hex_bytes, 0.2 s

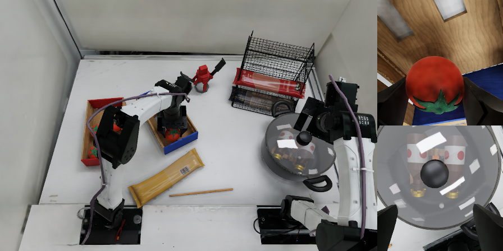R 402 712 380, 28 82 50, 88 -1 -47, 87. L -58 903 473, -3 100 8, 100 2 4, 58. Camera 951, 1 87 49, 100 -1 0

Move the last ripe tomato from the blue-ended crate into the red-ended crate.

8008008008008008000098267FB6978007FE80765B
